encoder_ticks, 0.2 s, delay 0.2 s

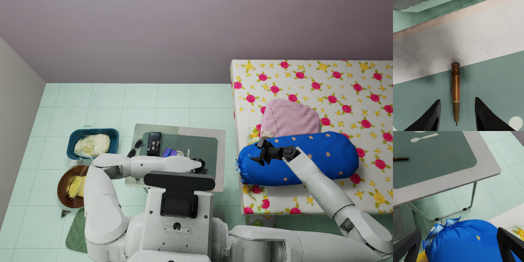R joints -11 -85 42 107 -43 -6 40, 450 -346 181, 25 66 -70, 94 -35 0, 80. L joints 46 30 -91 -108 -49 -24 80, 332 -42 34, 0 0 -100, 29 96 0, 35. Camera 34 -45 1362, 40 2 -92, 7 -100 1
1918,1086,2522,3268,1556,1979,2506,80,2567,2385,1010,822,1490,1779,2957,35

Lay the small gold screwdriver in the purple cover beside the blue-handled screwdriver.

1918,1086,2522,3268,1556,1979,2506,80,2549,2380,1007,849,1464,1767,2933,36
